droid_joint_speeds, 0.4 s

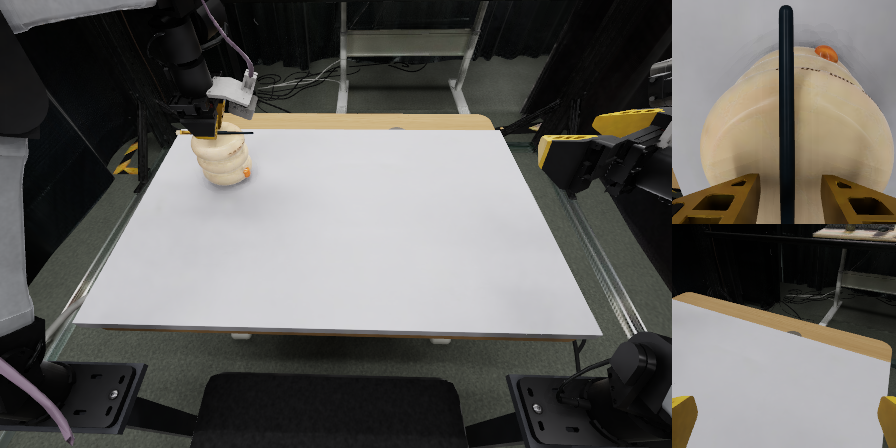R joints -18 40 21 1 -43 -12, 278 -318 223, 87 45 -21, 46 -89 -1, 94. L joints -16 130 121 -77 -1 74, 442 230 110, 6 1 -100, -100 0 -6, 29. Camera -58 -26 463, 61 3 -79, 3 -100 -1

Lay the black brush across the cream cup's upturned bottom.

[0.00, 0.00, 0.00, 0.00, 0.00, 0.00, 0.00, 0.00, -0.37, -0.18, 0.02, 0.01, 0.00, 0.68]
